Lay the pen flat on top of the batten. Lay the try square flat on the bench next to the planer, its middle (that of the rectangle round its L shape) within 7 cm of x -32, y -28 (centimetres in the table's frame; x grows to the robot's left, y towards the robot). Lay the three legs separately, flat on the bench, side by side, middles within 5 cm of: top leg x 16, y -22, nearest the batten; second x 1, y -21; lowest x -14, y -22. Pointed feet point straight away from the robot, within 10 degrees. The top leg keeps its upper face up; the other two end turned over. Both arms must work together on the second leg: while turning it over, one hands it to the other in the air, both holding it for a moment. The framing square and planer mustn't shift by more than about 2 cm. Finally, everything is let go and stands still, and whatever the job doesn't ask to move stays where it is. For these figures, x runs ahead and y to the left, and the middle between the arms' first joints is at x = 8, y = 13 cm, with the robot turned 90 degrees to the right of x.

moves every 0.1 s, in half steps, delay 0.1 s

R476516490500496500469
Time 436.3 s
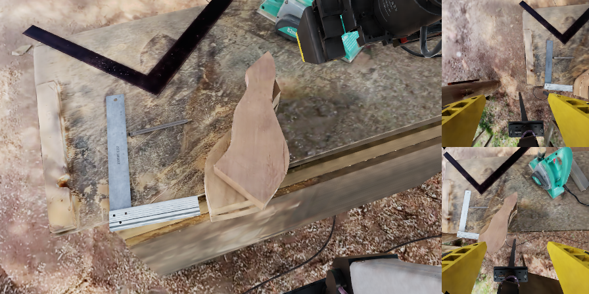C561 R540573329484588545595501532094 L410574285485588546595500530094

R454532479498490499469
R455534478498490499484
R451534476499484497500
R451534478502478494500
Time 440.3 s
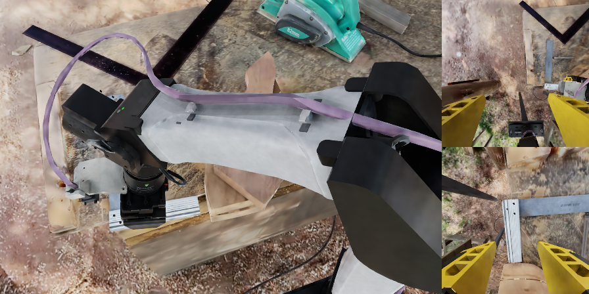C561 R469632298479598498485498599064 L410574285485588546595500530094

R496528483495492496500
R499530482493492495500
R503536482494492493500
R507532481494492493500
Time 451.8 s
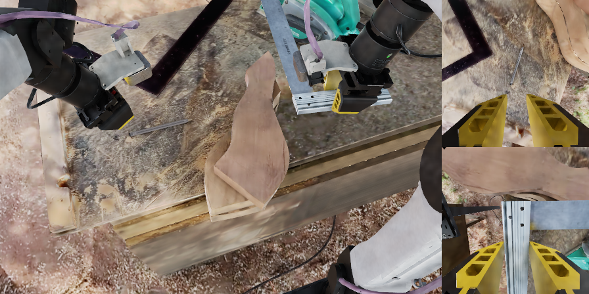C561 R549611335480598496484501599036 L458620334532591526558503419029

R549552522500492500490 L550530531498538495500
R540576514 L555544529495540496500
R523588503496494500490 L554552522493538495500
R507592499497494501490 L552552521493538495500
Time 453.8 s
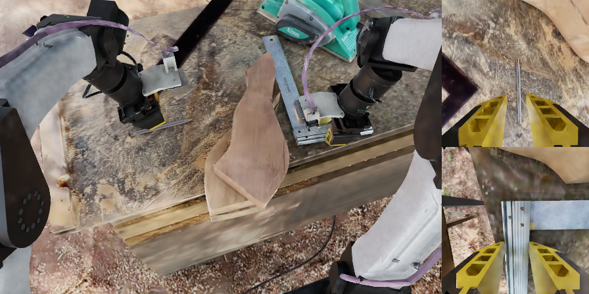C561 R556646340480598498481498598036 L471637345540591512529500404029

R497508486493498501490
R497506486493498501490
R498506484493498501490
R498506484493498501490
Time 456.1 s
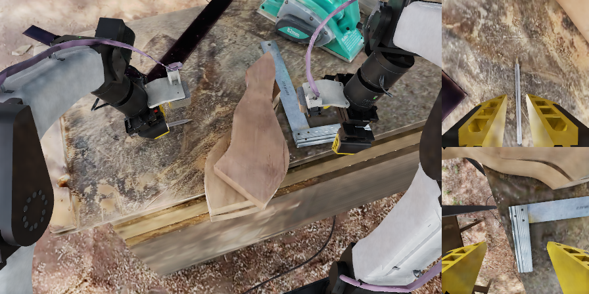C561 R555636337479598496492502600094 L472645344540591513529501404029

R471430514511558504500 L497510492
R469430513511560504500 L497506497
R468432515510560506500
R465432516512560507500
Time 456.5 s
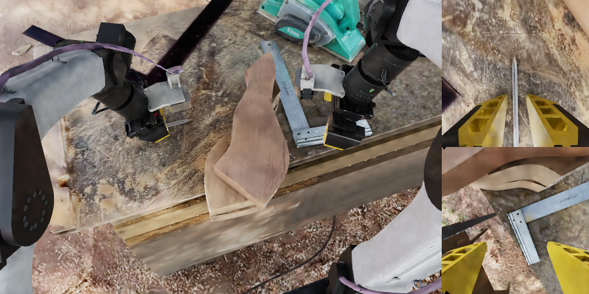C561 R551628336479598503520501598094 L472647343540591512530500405029

R463434517513560505500
R463432517515560506500
R460434518515562506500
R464438520516562504500
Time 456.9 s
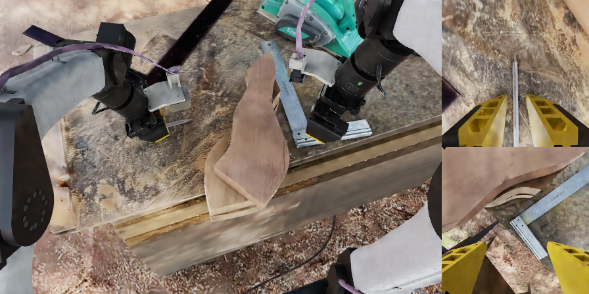C561 R546622336479597508541501591094 L472647343540591512530500405029

R462442519516564504500
R464446520516564502500
R461450521518564503500
R461454523519566501500
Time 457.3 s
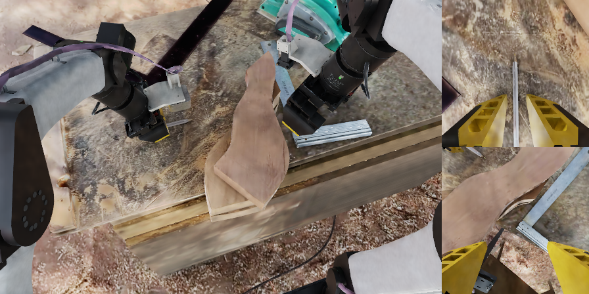C561 R539616335481597514566502575094 L472647343540591512530500405029

R461460523518566503500
R460464525520566504500
R460466525520566504500
R458466524522568505500
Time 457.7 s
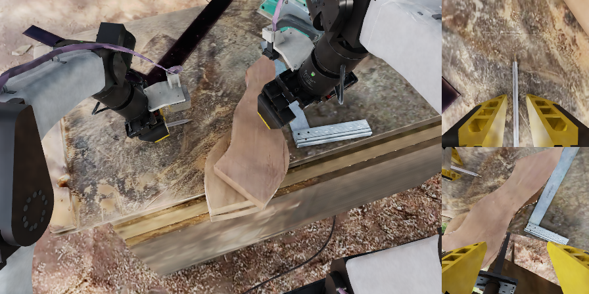C561 R531614334486597519583501556094 L472647343540591512530500405029

R458466524522568505500
R459464527524568505500
R458468528526568506500
R459470533526564506500
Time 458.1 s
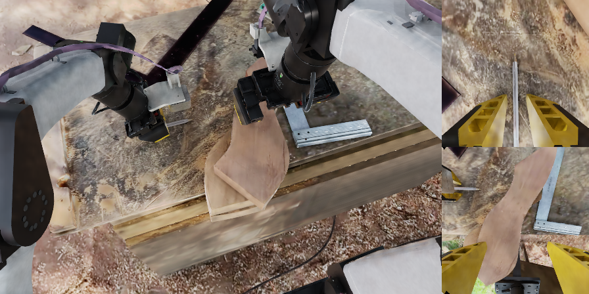C561 R524614332493597521595500532094 L472647343540591512530500405029

R468472537526552506500
R479480541526540506500
R485488542524532505500
R486492540523524507500
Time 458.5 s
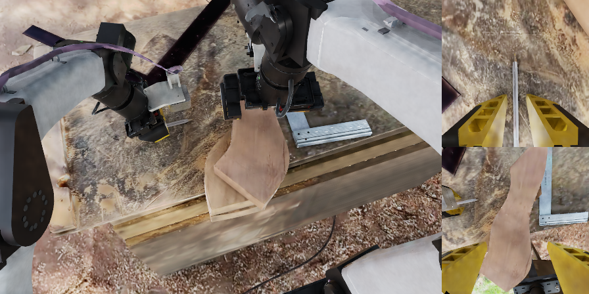C561 R520614332498597525599499512094 L472647343540591512530500405029

R487498533519518506500
R487502532517514505500
R487502532518514503500
R485502531518512503500
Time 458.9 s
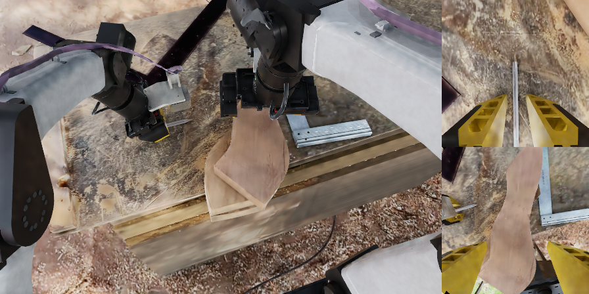C561 R519616332499597526600500505094 L472647343540591512530500405029

R488496530518510503500
R490490530518508503500
R490486530518506503500
R490486530518506503500
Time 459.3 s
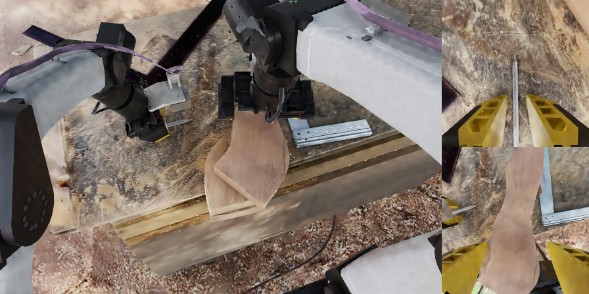C561 R519618332500596526600500502094 L472647343540591512530500405029

R491486529518506503500
R491486529518506503500
R492486525514504502500
R494488519512502503500
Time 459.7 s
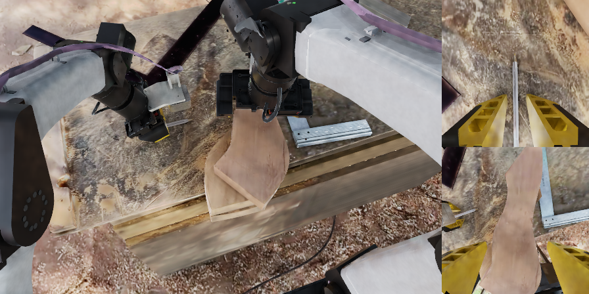C561 R518617334500595530600500501094 L472647343540591512530500405029

R497490512507502503500
R500492506
R499494502
R501496498
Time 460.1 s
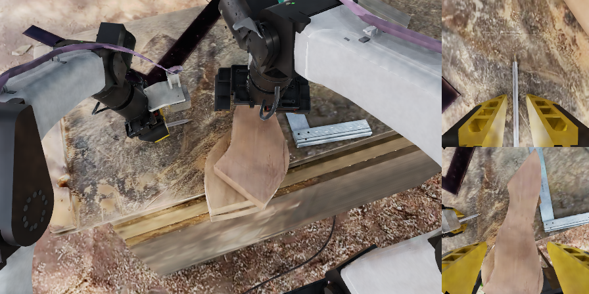C561 R517617336500594534600501500094 L472647343540591512530500405029

R501496498
R501496498
R501496498
R501496498
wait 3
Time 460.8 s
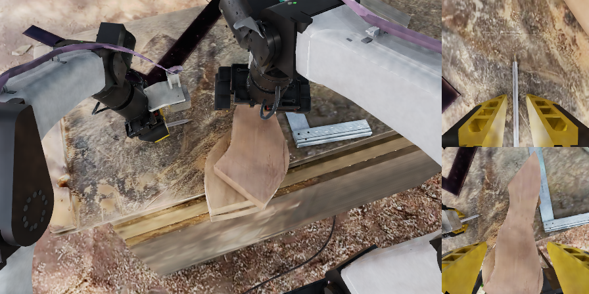C561 R517616336499594534600501500094 L472647343540591512530500405029

hold
hold
R501508498496500499500 L500498500500500500472
R501516496 L500498500500502500472
R501536496 L500498500500500500489
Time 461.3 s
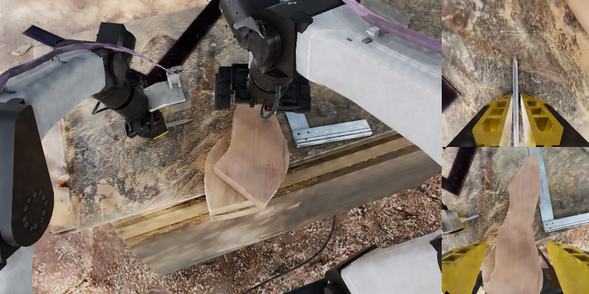C561 R517616336499594534600501500094 L471647343539591513530500405009

R501556498 L500498500500500500495
R497560501 L500498500500500500495
R494554509 L500498500500500500495
R493536512 L500482500
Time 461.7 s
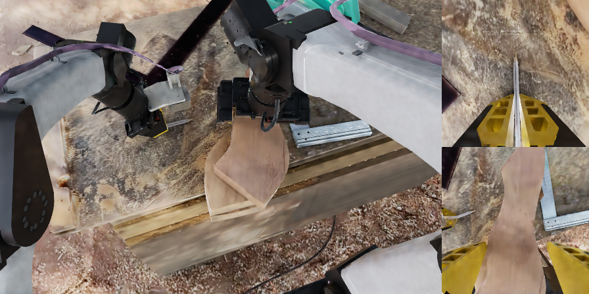C561 R518622334501595532600500500094 L471647343539591513531500405006

R493526512 L501468498
R494518510 L500468500
R494516509 L500456500
R496518505 L502448501
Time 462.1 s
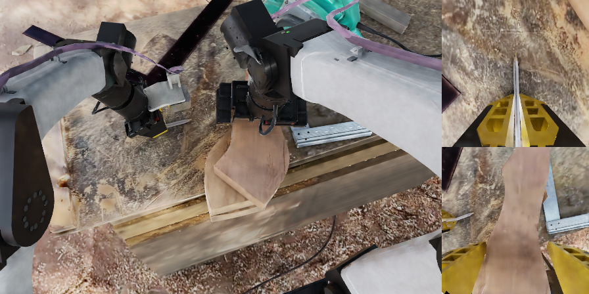C561 R518624335499594534600501500094 L471647343538592512531500405006

R497518503 L504440501
R499516502 L507436505504502495495
R500508500 L508434507505502493495
L508434507505502493495
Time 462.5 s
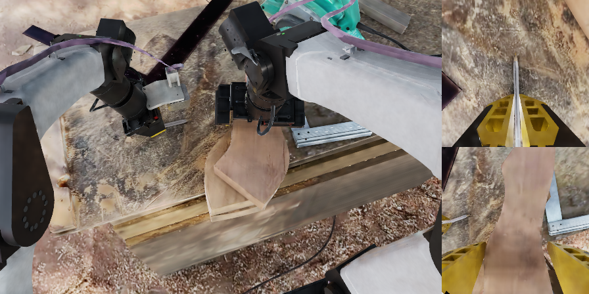C561 R518626336500594533600500500094 L470645342537592511531499405006

L509436506507502494495
L509438504507502494495
L507442503505502493495
L509446506507502492495
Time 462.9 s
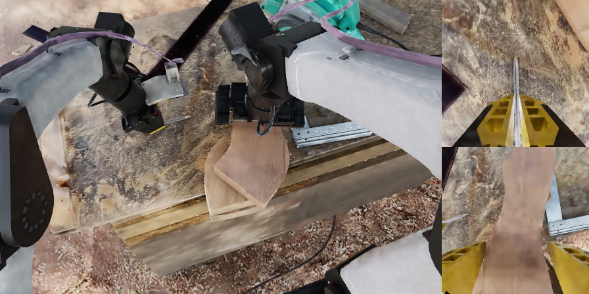C561 R518626336500594533600500500094 L470643342537593510531498405006

L508448507507502492495
L509452506507502492495
L509452506507502492495
L510452506507502492495
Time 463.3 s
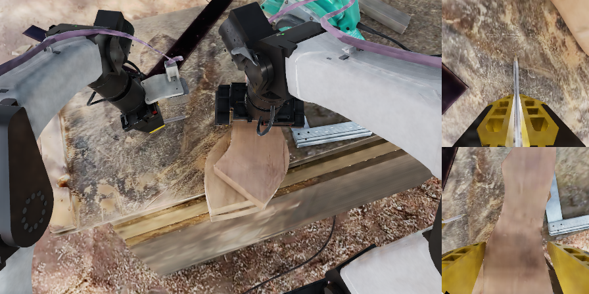C561 R518627336500594533600500500094 L470642342537593510531498405006

L510456506507502492495
L510466506507502494495
L508484501
L505500498
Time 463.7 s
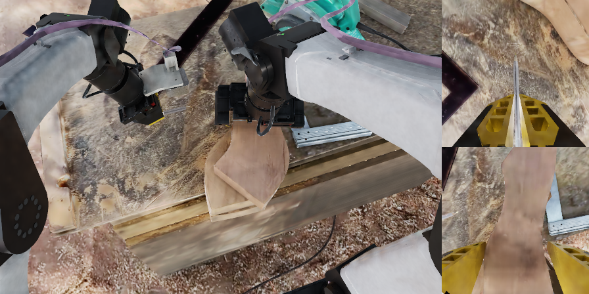C561 R517627336500594533600500500094 L471635344538591514530501405006

L501508498
L501508498
L500508500
L500508500
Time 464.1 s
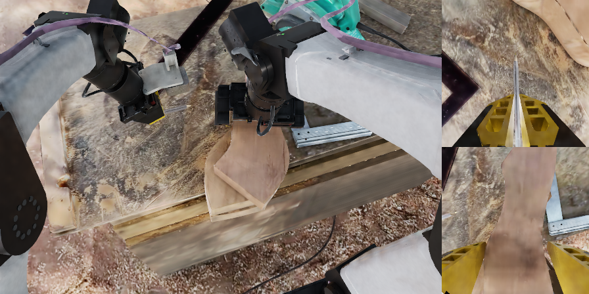C561 R518627336500594533600500500094 L472635343539591513530501405006

L498508499
L498508499
L500508500
L500508500
L500508500
L498508499
L498508499
L500508500
L500508500
L500506500
L498506499
R500500500501500498460 L470504494498486499495
R500500500501500498460 L440502489498474499495
R502500501501500498460 L429498482498460499495
R502500501501500498460 L422474490503450499495
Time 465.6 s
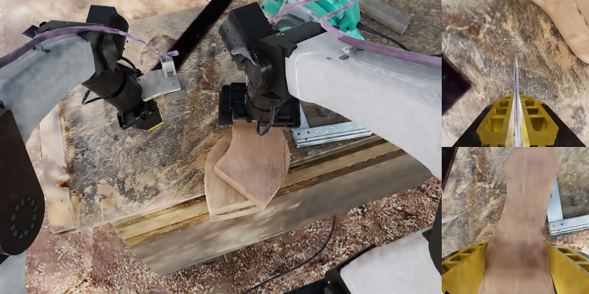C561 R517627336500594533600501500081 L469640341539591511534497406006

R502484501501500498460 L429450504511446500495
R501466503 L437446511514444502495
R501438503 L437456507512444503495
R498410506 L432466503509442504495
